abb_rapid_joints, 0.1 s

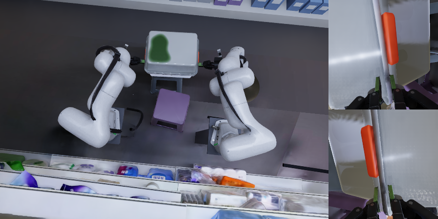R joints -25 -85 -145 -90 -120 85 71, -571 -238 -493, -16 91 -38, -2 38 93, 20. L joints 21 -86 148 -81 114 87 -66, -592 216 -488, -8 -93 -37, -1 37 -93, 20. Camera 20 -3 946, -16 -2 -99, -11 99 0
T_ROB_R: MoveAbsJ [-25.2,-85.2,-145.0,-90.4,-120.2,85.0,71.3], vmax, fine, tool0;
T_ROB_R: g_MoveTo 19.8;
T_ROB_L: MoveAbsJ [21.4,-86.4,147.6,-80.8,113.9,87.0,-66.1], vmax, fine, tool0;
T_ROB_L: g_MoveTo 20.4;

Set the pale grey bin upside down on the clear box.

T_ROB_R: MoveAbsJ [-23.2,-85.4,-144.8,-90.1,-118.9,83.9,71.8], vmax, fine, tool0;
T_ROB_R: g_MoveTo 20.1;
T_ROB_L: MoveAbsJ [20.0,-87.0,146.9,-80.0,112.9,86.1,-66.3], vmax, fine, tool0;
T_ROB_L: g_MoveTo 20.1;
